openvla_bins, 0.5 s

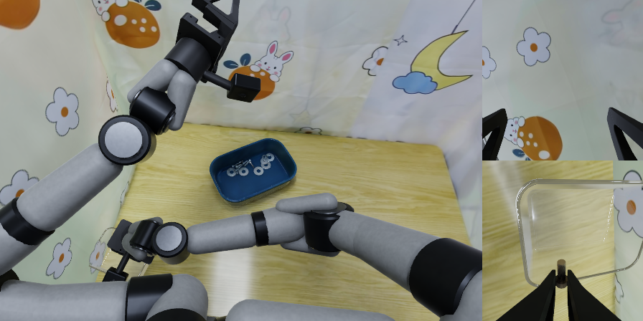R -256 215 736, -29 42 86, -90 -43 -9, 10. L -27 -228 479, 46 -79 40, -32 27 91, 89. Camera 830, 0 -54 -84

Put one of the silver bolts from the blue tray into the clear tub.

121 134 124 128 128 128 0 128 128 128 128 128 128 252
